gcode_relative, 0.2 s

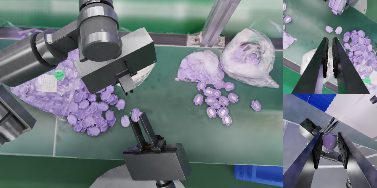R 365 5 164, 80 39 45, -7 81 -58, 24. L 438 37 191, -24 -14 -96, -51 86 0, 5. Camera 263 -8 1041, 19 1 -98, 5 -100 0

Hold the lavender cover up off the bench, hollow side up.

T1 G91 G1 X7.3 Y5.9 Z-3.9 A18.1 B2.6 C6.6 S19.5
T2 G91 G1 X-10.6 Y-0.9 Z16.6 A0.0 B0.1 C-5.8 S0.0
